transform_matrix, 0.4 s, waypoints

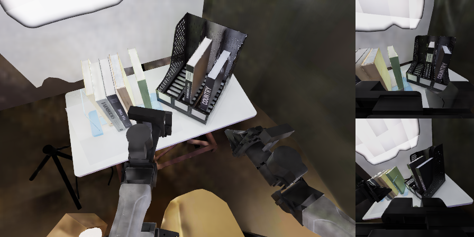R 347 52 177, 79 58 -19, 50 -79 -36, 0. L 374 286 171, 98 2 -20, 2 -100 0, 60. Camera 93 168 744, 44 8 -90, 19 -98 0
right matrix: 0.356 0.498 0.790 0.347 -0.191 -0.789 0.583 0.052 0.915 -0.359 -0.186 0.177; gripper: 0.000
left matrix: 0.201 0.016 0.979 0.374 0.003 -1.000 0.016 0.286 0.980 -0.001 -0.201 0.171; gripper: 0.060

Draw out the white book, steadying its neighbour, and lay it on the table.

right matrix: 0.317 0.671 0.670 0.349 -0.286 -0.606 0.743 0.202 0.904 -0.427 0.000 0.112
left matrix: 0.169 0.486 0.857 0.300 0.107 -0.874 0.475 0.418 0.980 0.011 -0.200 0.147
